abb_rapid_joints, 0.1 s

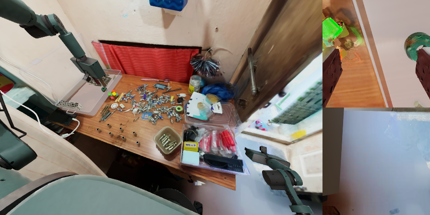R joints 118 -88 72 76 -9 -52 -158, 598 -408 -308, 58 -2 -81, 0 -100 2, 86. L joints -83 79 125 -96 -7 -59 50, 576 526 90, 0 -1 -100, 19 98 -1, 45. Base. Head 20 55. Camera 257 19 467, 53 27 -80, 32 -94 -10
T_ROB_R: MoveAbsJ [118.0,-88.3,72.3,75.5,-8.6,-51.8,-158.1], vmax, fine, tool0;
T_ROB_R: g_MoveTo 86.0;
T_ROB_L: MoveAbsJ [-83.4,79.3,124.9,-96.3,-6.8,-58.7,50.3], vmax, fine, tool0;
T_ROB_L: g_MoveTo 45.0;
Set_base [0.0,0.0,0.0];
Set_head [20.0,55.0];

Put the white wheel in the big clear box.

T_ROB_L: MoveAbsJ [-86.1,82.5,122.5,-104.3,-7.4,-54.2,39.8], vmax, fine, tool0;
T_ROB_L: g_MoveTo 43.7;
Set_base [-0.1,0.0,0.0];
